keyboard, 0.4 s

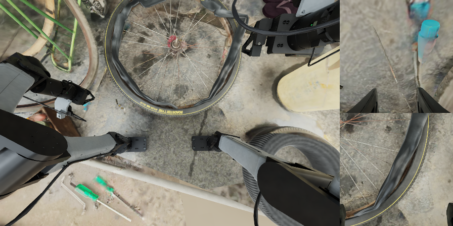R 254 257 223, 0 89 45, 100 0 0, 98. L -377 495 165, 4 99 13, -90 -2 44, 40. Camera 561, 1 98 17, 100 -1 0

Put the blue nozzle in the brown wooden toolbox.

L> a28 f12 w3 k3 j6 x1
